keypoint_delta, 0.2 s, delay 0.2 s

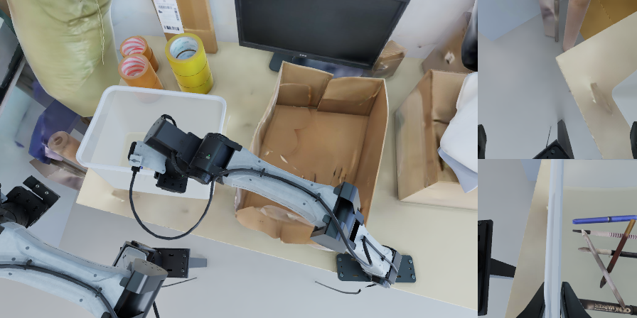R -239 635 201, -68 73 3, 10 5 99, 10. L -485 560 106, -40 86 32, 62 0 78, 98. Camera 852, -7 93 35, 100 7 0

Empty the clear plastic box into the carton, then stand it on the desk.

R519458522474470505472472485 L500500500500500500500500500
